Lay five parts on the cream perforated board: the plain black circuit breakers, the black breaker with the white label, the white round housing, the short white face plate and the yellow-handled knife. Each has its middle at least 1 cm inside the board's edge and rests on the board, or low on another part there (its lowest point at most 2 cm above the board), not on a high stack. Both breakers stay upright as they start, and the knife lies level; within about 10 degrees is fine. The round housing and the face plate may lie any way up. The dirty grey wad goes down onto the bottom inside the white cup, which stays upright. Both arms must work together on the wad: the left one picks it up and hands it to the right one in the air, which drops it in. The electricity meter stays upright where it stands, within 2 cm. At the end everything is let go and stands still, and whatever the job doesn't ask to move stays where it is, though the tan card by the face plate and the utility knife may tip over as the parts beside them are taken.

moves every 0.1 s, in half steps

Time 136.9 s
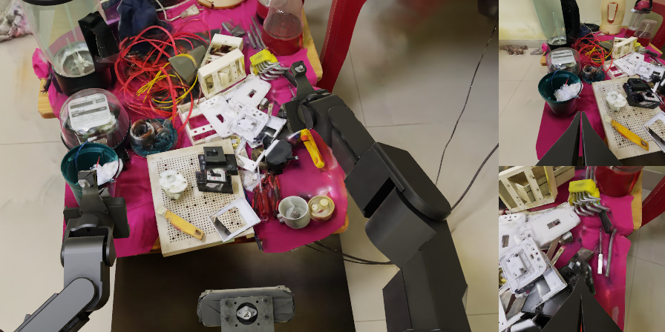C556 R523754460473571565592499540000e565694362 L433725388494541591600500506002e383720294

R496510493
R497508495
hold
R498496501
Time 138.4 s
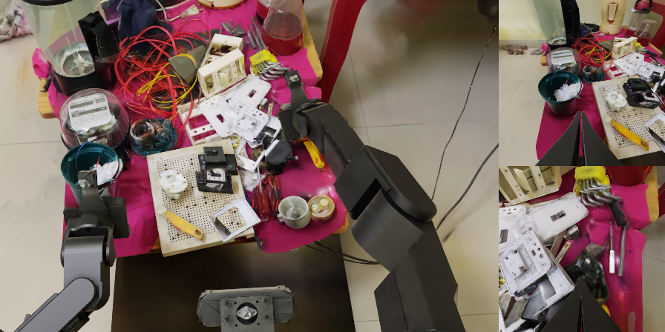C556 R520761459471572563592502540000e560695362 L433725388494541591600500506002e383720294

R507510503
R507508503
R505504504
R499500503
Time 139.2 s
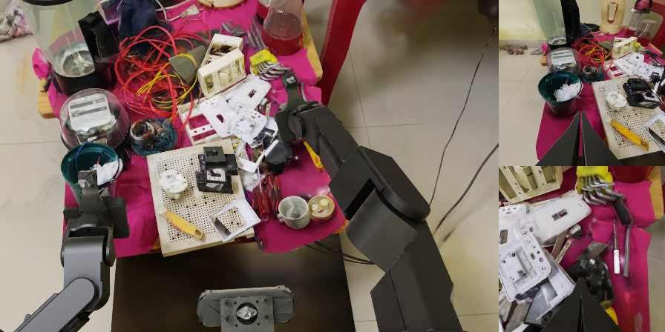C556 R518761459472572564592502539000e558696362 L433725388494541591600500506002e383720294

R493494490
R505504485
R506506484
R505504485
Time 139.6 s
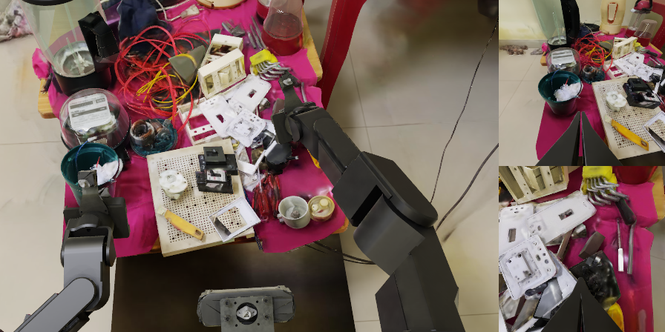C556 R516761457472572564592501539000e561698361 L433725388494541591600500506002e383720294

R501502487
R501502487
R504502492
R507502496
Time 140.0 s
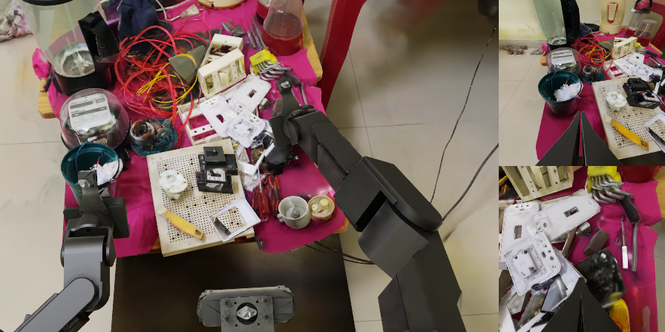C556 R515761455471572564592502540000e563699360 L433725388494541591600500506002e383720294

R511502498
R511504498
R513504498
R512506500
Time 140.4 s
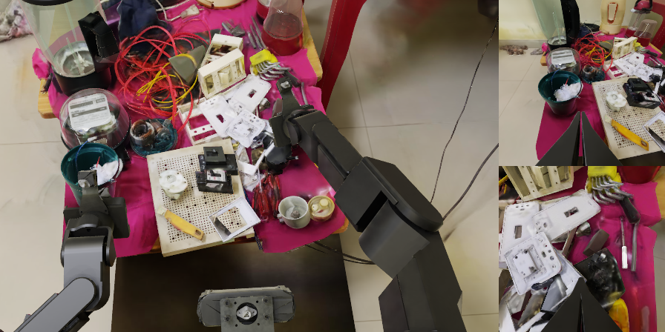C556 R516761455472572564592501540000e563699360 L433725388494541591600500506002e383720294

R509504499
R504502499
hold
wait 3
R502482499
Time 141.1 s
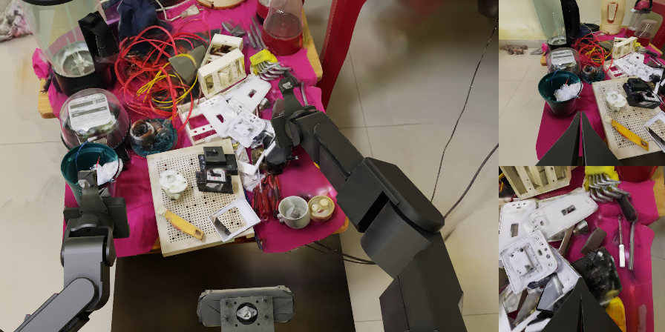C556 R517761455472572564592500539000e564700359 L433725388494541591600500506002e383720294

R504466499
R476464485497488499500
R444472470492478496500
R446476480496482498500
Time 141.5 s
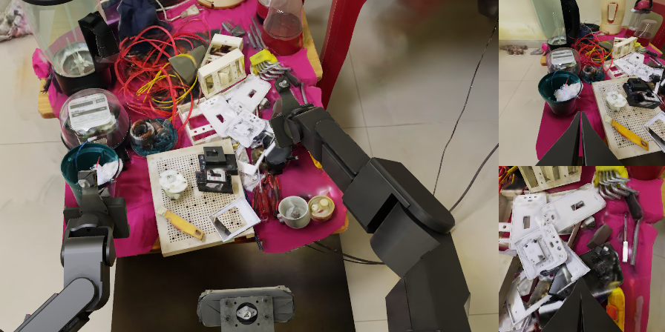C556 R514758450471576558589500546000e567699359 L433725388494541591600500506002e383720294

R441482479496482498500
R438494471492480496500
R429488472493478497500
R432490480496480498500
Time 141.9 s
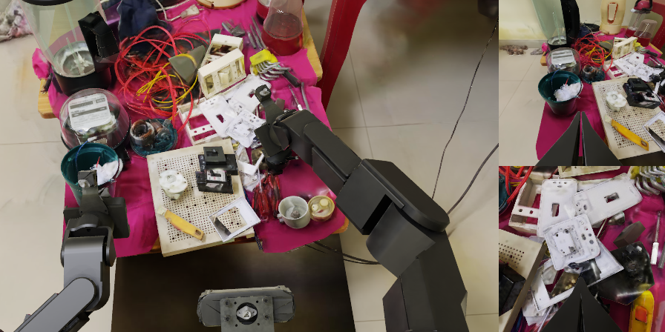C556 R505760444466580549582500557000e565699359 L433725388494541591600500506002e383720294

R446494490496484498500
R458500494496488498500
R474504500496492498500
R484504501496494498500
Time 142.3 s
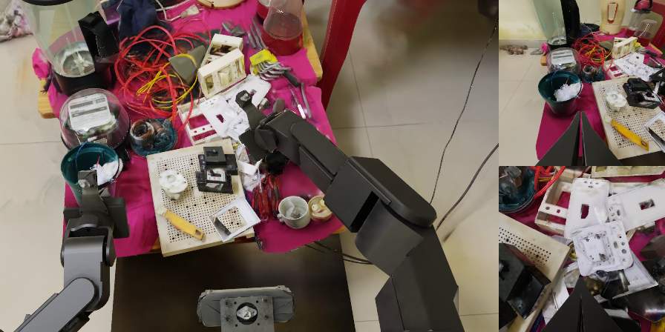C556 R497761441463582543576501565000e560698361 L433725388494541591600500506002e383720294

R493498507
R491496508
R488500508
R489504505500500500500
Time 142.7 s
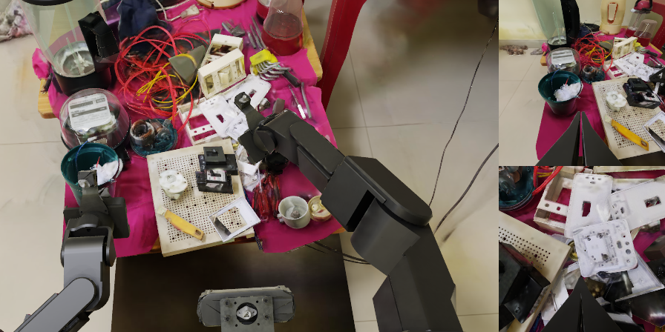C556 R497763441463583542576501565000e558698361 L433725388494541591600500506002e383720294

R488506503
R489508505499498498500
R493506504
R496498508
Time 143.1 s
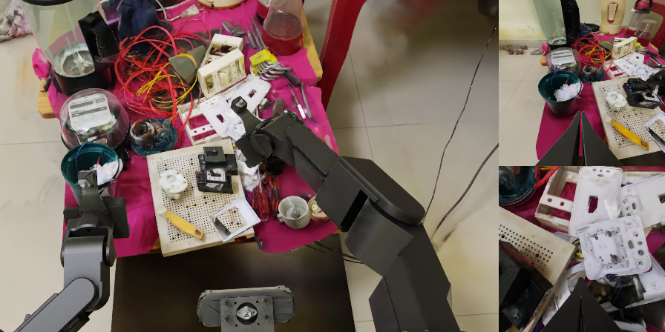C556 R496765440462583541575501566000e556698361 L433725388494541591600500506002e383720294

R498488511
R499488510
R497488509e496500501
R497488509
R492490505
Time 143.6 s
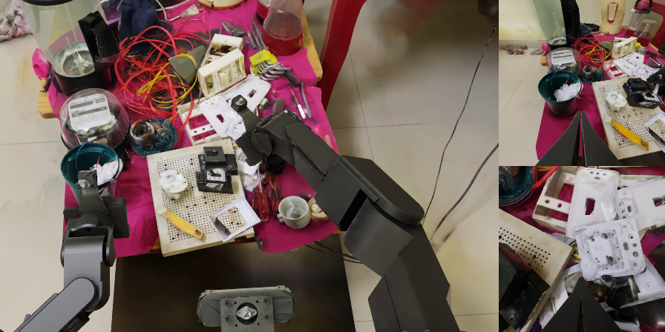C556 R496765441463583541575500566000e556698361 L433725388494541591600500506002e383720294

R494496502
R499496503
hold
hold
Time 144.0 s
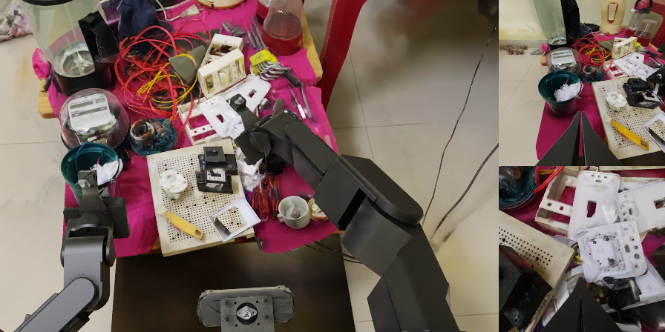C556 R495764441463583541575500566000e555698361 L433725388494541591600500506002e383720294

hold
hold
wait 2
R498508497
R497512495
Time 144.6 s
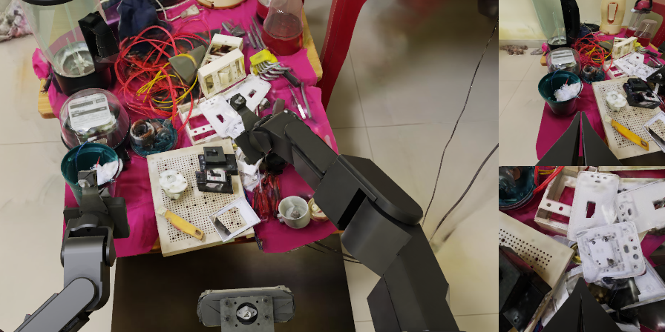C556 R495764441463583542575500566000e555698361 L433725388494541591600500506002e383720294

R498514494
R499516496
R502520496
R502520496
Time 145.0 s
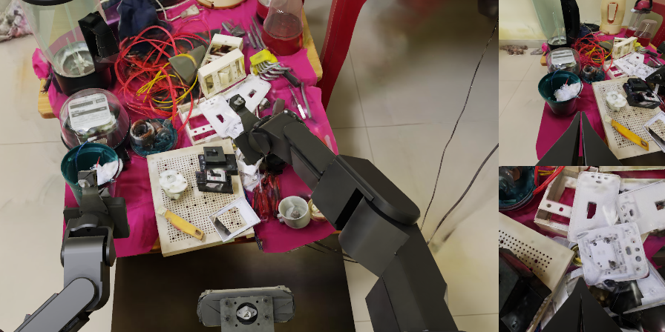C556 R495765442463583542575500566000e554698361 L433725388494541591600500506002e383720294

R502518496
R502518496
R503516498
R504512499
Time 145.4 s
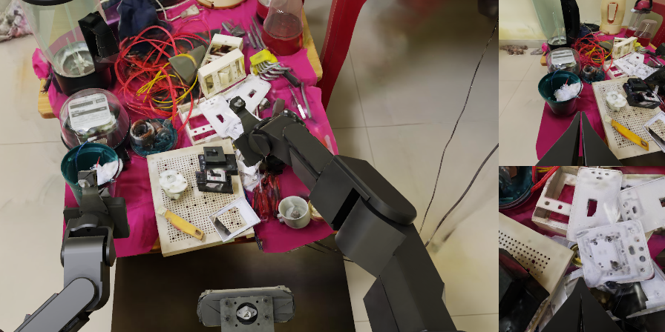C556 R495767442462583542575501566000e553698361 L433725388494541591600500506002e383720294

R507510500
R507508500
R509506503
R512504507
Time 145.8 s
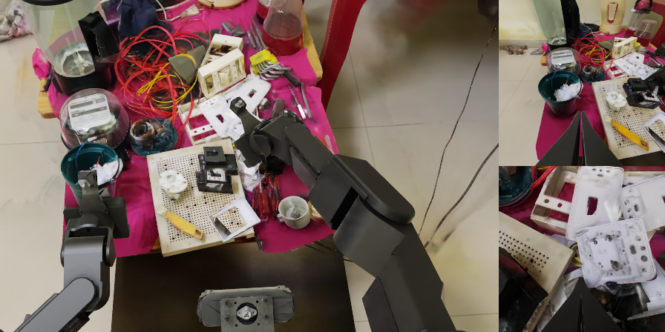C556 R495767442462583541574501567000e552698362 L433725388494541591600500506002e383720294

R513504508
R514504507
R512504504
R511504502
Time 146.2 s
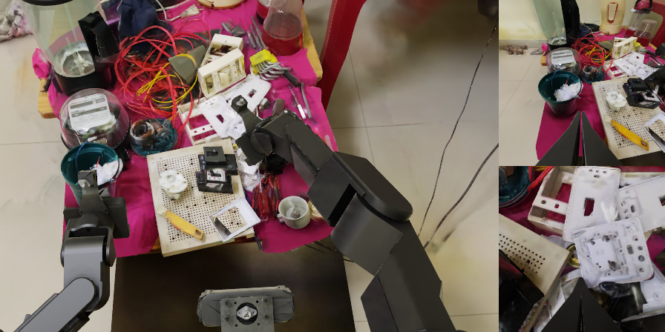C556 R495767443462583541574502567000e551697362 L433725388494541591600500506002e383720294

R508504502
R508504502
R508504502
R508504502
R507504500
